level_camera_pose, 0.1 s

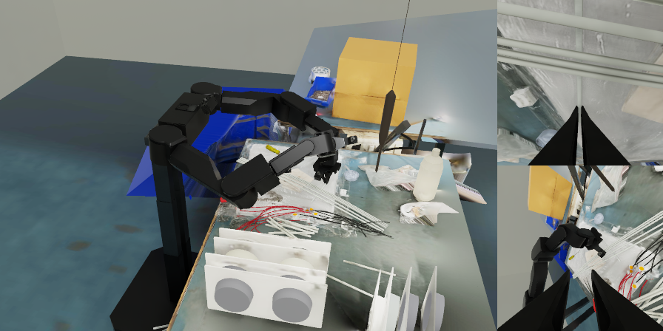R 284 867 1381, 23 57 79, 20 77 -61, 32. L 332 1151 1562, 7 100 3, -85 5 52, 4. Base. Camera 1176, 0 56 83, 100 0 0
R571717595523557579520577439032 L583788640507600503415505552004 B500500500

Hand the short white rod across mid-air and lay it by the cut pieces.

R571717595523557579520577439031 L583788640507600503415505552000
